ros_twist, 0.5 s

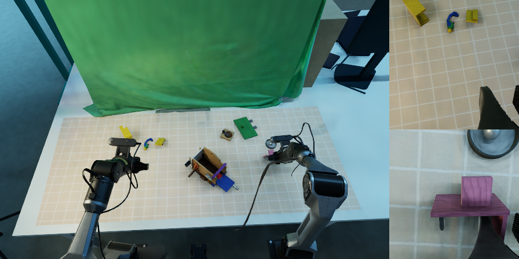R 387 -346 25, 33 1 -94, 8 -100 2, 27. L 277 258 252, 54 -7 -84, -14 -99 0, 26. Camera -112 33 1027, 56 0 -83, -2 -100 -2

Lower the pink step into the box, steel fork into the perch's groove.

right_twist: {linear: {x: 0.000, y: -0.001, z: -0.004}, angular: {x: 0.00, y: 0.00, z: 0.00}}
right_gripper: {position: 0.028}
left_twist: {linear: {x: 0.000, y: 0.000, z: 0.000}, angular: {x: 0.00, y: 0.00, z: 0.00}}
left_gripper: {position: 0.026}
